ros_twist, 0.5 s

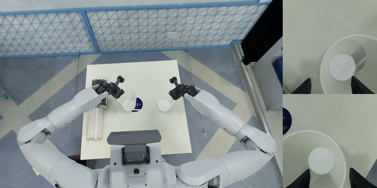R 552 -252 224, 42 34 -84, 56 -83 -6, 49. L 577 107 225, 35 -42 -84, -72 -69 5, 49. Camera 29 -25 1386, 41 -1 -91, -5 -100 -1

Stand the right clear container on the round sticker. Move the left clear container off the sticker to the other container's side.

right_twist: {linear: {x: 0.020, y: -0.024, z: -0.070}, angular: {x: 0.00, y: 0.01, z: 0.00}}
right_gripper: {position: 0.050}
left_twist: {linear: {x: 0.009, y: -0.009, z: -0.076}, angular: {x: -0.01, y: 0.02, z: -0.02}}
left_gripper: {position: 0.050}
